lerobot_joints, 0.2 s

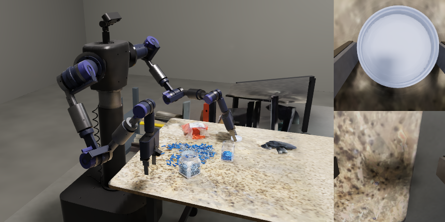R joints 119 -69 -68 -105 13 140 -5, 415 -466 113, 0 0 -100, 3 -100 0, 90. L joints 39 97 -71 -51 3 82 -41, 712 225 17, 41 4 -91, 11 -99 0, 69. Camera 937 -1677 874, -32 88 -34, 94 34 0
{"right_j1.pos": 119.2, "right_j2.pos": -69.1, "right_j3.pos": -68.4, "right_j4.pos": -105.5, "right_j5.pos": 13.1, "right_j6.pos": 140.3, "right_j7.pos": -5.0, "right_grip.pos": 100, "left_j1.pos": 39.2, "left_j2.pos": 96.7, "left_j3.pos": -70.8, "left_j4.pos": -51.3, "left_j5.pos": 3.5, "left_j6.pos": 82.0, "left_j7.pos": -41.3, "left_grip.pos": 77}

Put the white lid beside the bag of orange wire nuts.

{"right_j1.pos": 119.0, "right_j2.pos": -69.3, "right_j3.pos": -68.5, "right_j4.pos": -105.5, "right_j5.pos": 13.1, "right_j6.pos": 140.1, "right_j7.pos": -4.9, "right_grip.pos": 100, "left_j1.pos": 39.2, "left_j2.pos": 96.7, "left_j3.pos": -70.8, "left_j4.pos": -51.4, "left_j5.pos": 3.5, "left_j6.pos": 82.0, "left_j7.pos": -41.3, "left_grip.pos": 71}
